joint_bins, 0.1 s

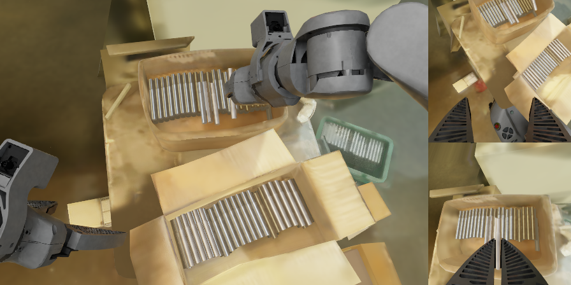R joints 27 -34 -82 -65 130 -50 -44, 685 -106 877, 35 20 -92, 6 -98 -20, 10. L joints -24 65 73 -110 -150 71 59, 450 160 936, 11 -24 -96, -46 -87 17, 119. Base. Camera 375 -14 1508, 31 -6 -95, -10 -99 3

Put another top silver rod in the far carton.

126 139 124 145 118 130 141 7 128 128 128 128 128 128 128 253 128 128 128
